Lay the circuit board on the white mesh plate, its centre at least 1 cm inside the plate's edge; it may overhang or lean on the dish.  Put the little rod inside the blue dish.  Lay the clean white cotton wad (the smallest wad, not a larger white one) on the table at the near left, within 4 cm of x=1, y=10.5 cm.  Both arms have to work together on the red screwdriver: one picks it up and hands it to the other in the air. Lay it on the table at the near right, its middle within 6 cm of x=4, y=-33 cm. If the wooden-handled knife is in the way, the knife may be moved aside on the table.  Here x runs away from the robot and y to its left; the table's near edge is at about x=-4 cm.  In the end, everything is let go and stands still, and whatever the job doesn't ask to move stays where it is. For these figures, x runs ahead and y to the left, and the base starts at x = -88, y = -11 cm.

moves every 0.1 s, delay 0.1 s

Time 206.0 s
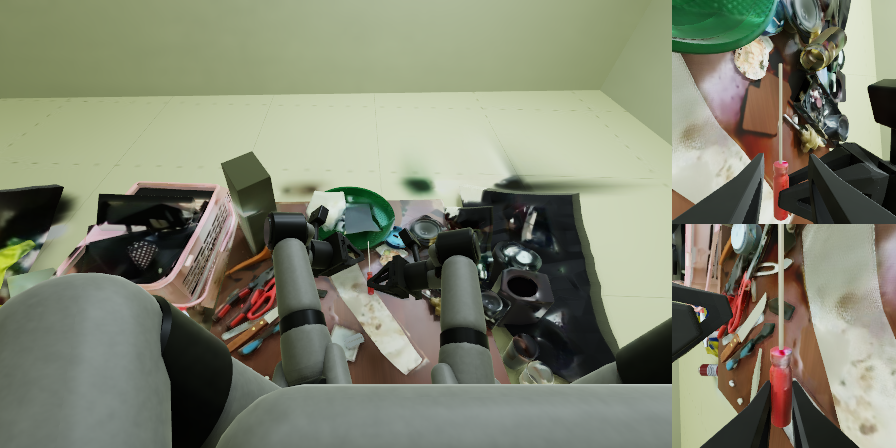C546 R521658354422559522562577511012e544606269 L516650365576557532563424486028e495603273

R498499501 L506506504e511496503
R498499501 L508503503
R498498501 L506504501
R498498501 L502504500
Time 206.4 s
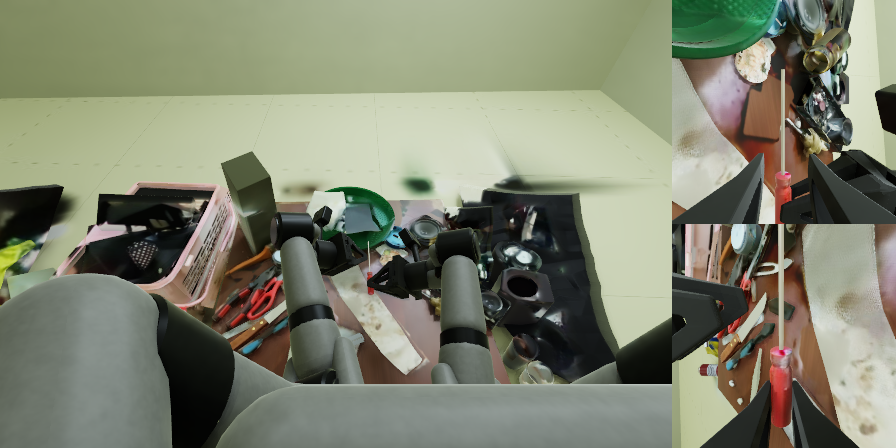C546 R521658354422559522562577511012e544606269 L517651366575558533564425485028e497602275

R498498501 L500503500
R498499501 L500502500
R498499501 L500503500
L500503500
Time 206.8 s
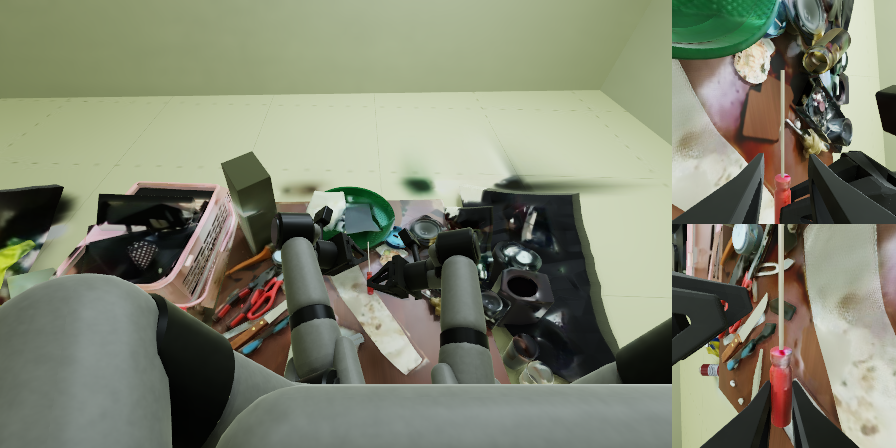C546 R521658354422559522562578511012e544606269 L518651366575557533564425485028e498602275

L500503500
L501503500
L501503500
hold
hold
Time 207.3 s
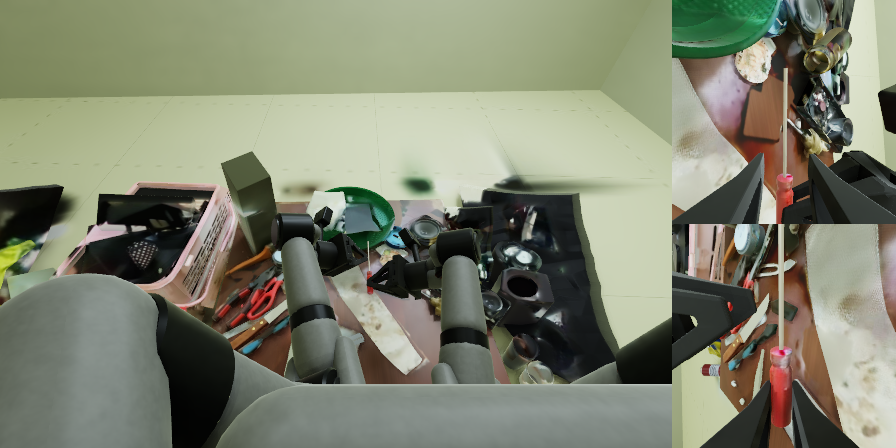C546 R521658354422558522561578512012e544606269 L518652366575558533564425486028e498602275

hold
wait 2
L503503501
L507506502
L509506503
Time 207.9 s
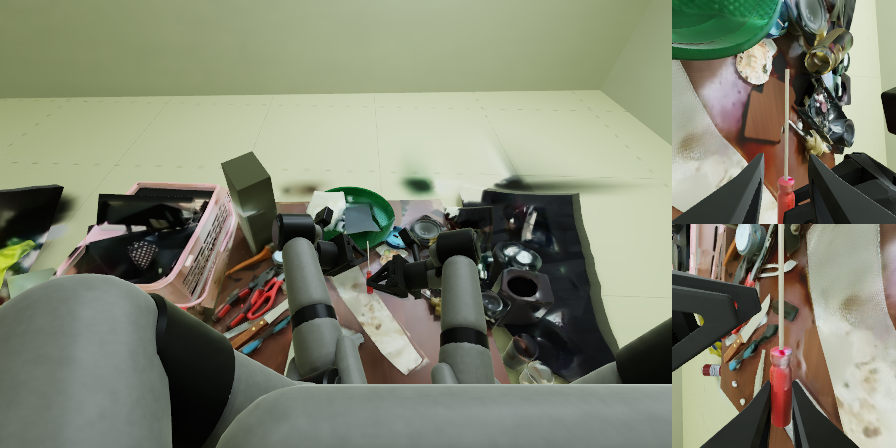C546 R521657354421558522561578512012e544606269 L518652367575558533565425486028e498601275

L508504503
L506504502
L506504502
L506504502
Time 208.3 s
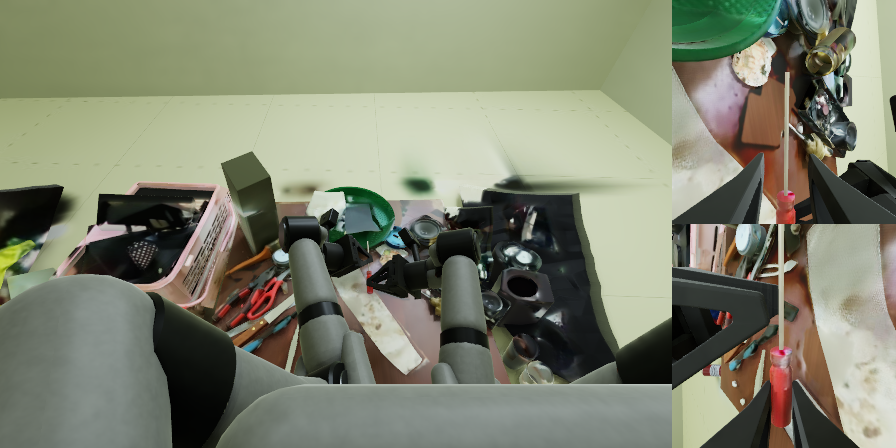C546 R521657354421558522561578512012e544606269 L521655368575558533565425486028e500600276

L506504503
L504502502501500499492
L502499502501500499492e496503499
L501499501500500500486e495503499
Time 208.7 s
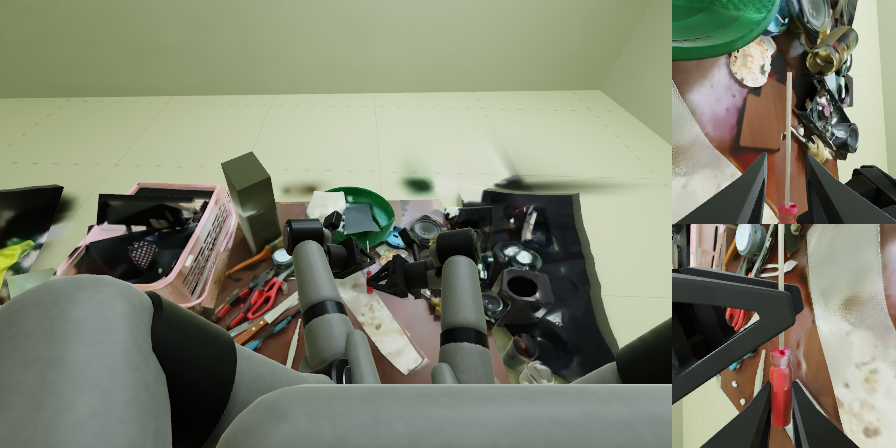C546 R521657354421558522561578512012e544606269 L523656368575557533564424486022e501600276

L498502499500500501488
L498501499500500501490
L500500499500500500494
hold
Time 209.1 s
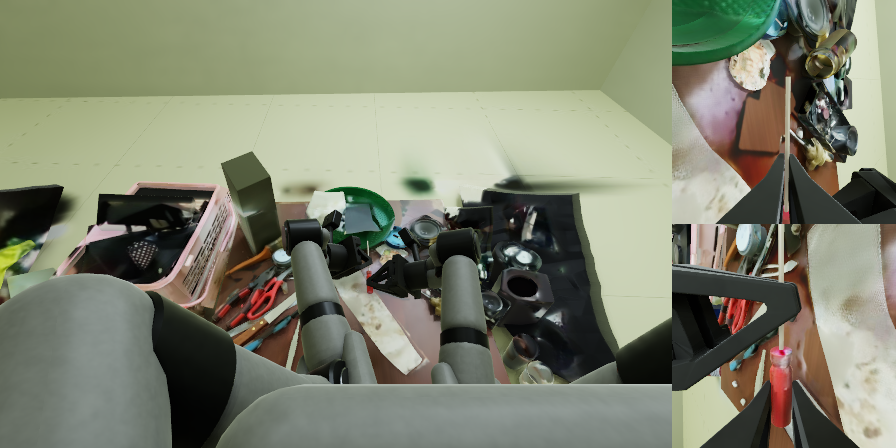C546 R521657354421558522561578512012e544606269 L523656368575557534564425486002e500600276

hold
hold
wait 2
R501502499
hold
